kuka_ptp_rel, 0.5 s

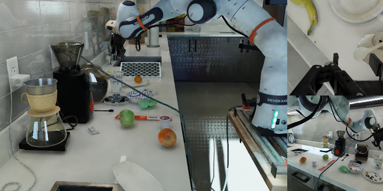R joints -30 53 -8 -60 -9 143 -64, 722 -531 210, 30 -43 -85, -51 68 -53, 58. Camera 437 1143 490, 7 -95 -30, -100 -7 0

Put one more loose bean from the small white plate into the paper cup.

PTP_REL {A1 0.02, A2 -0.03, A3 -0.03, A4 -0.10, A5 0.00, A6 0.07, A7 0.02}
GRIP(56.7)
